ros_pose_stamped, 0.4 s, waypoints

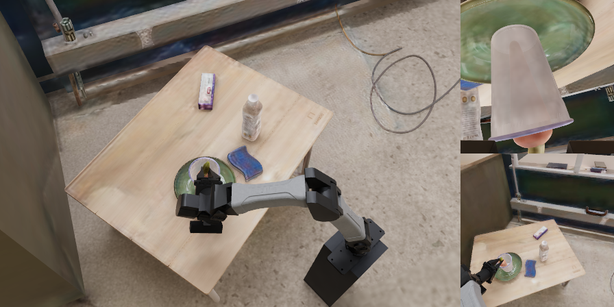R 436 230 170, 70 -37 -61, 60 77 22, 16. Camera -65 576 1311, 37 -33 -87, -66 -75 0
pose: {position: {x: 0.4357, y: 0.2296, z: 0.1695}, orientation: {x: 0.333, y: 0.833, z: -0.047, w: 0.440}}
gripper: {position: 0.0160}

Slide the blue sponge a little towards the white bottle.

pose: {position: {x: 0.4354, y: 0.2311, z: 0.1627}, orientation: {x: 0.331, y: 0.837, z: -0.051, w: 0.433}}
gripper: {position: 0.0459}
